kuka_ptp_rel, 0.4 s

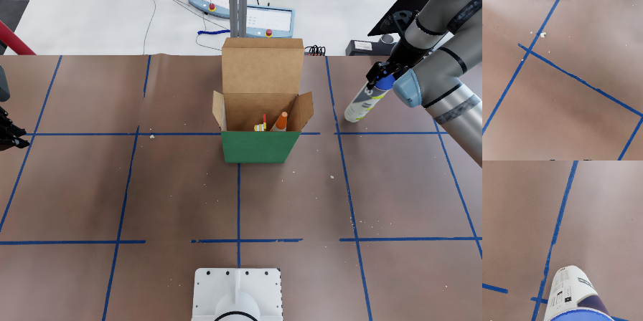R joints 69 -59 87 -97 130 15, 661 -463 213, 0 0 -100, 25 -97 0, 75. L joints -69 -97 -131 -63 -132 32, 427 491 326, 0 0 -100, -88 -48 0, 31. Camera 188 -8 796, 35 -1 -94, -2 -100 1

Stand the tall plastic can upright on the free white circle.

R: PTP_REL {A1 -4.87, A2 -0.42, A3 15.27, A4 -11.15, A5 -1.85, A6 -1.52}
R: GRIP(34.5)
L: GRIP(31.2)
